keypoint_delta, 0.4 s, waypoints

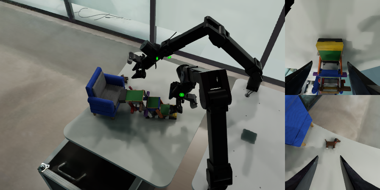R -52 960 1011, -67 74 5, 5 -3 100, 58. L 130 957 786, -35 93 4, -10 1 -100, 93. Camera 1024, 0 75 66, 100 0 0

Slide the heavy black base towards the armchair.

R483512499500501516508500506 L502505500502500494503501503
